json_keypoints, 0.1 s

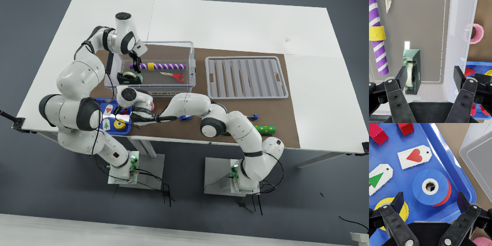R 304 442 84, 21 44 -87, 90 -43 0, 88. L 501 316 251, 0 0 -100, -99 -11 0, 72. Camera -240 -4 1171, 39 2 -92, 7 -100 1
{"right": {"points": [278.8, 388.7, 188.5, 255.5, 465.5, 84.2, 352.9, 418.7, 84.0]}, "left": {"points": [501.3, 315.8, 370.9, 455.4, 311.1, 250.8, 547.2, 320.9, 250.9]}}

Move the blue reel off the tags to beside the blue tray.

{"right": {"points": [285.5, 401.8, 160.9, 262.3, 479.3, 57.2, 359.1, 432.4, 56.3]}, "left": {"points": [501.3, 315.8, 370.8, 455.2, 311.0, 250.8, 547.4, 320.9, 250.9]}}
